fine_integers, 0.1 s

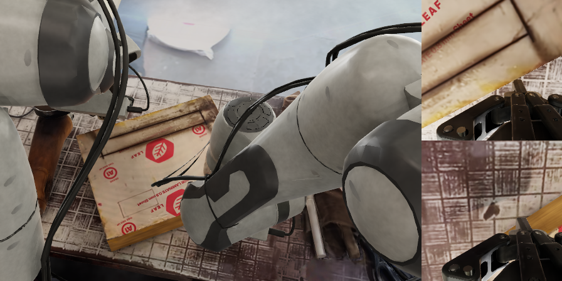R 330 56 48, 1 14 -99, 4 99 14, 0. L 507 318 43, -3 0 -100, -2 100 0, 0. Camera -107 -12 965, 55 9 -83, 17 -99 0
32975,5566,4802,667,31216,2128,0,50678,31757,4343,318,-31146,-53,0

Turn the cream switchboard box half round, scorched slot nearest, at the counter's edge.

34959,3203,4629,572,31216,2255,0,47193,31461,5218,424,-31415,45,5
